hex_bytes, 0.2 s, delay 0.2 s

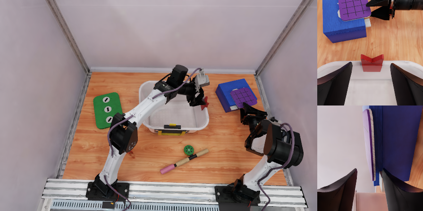R 457 874 500, 14 15 98, -2 99 -15, 42. L 206 749 490, 94 35 3, 3 0 -100, 64. Camera 970, -1 86 51, 100 1 0

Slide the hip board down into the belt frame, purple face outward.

8028057FF8008008007E48067FF7FE8008008003C5
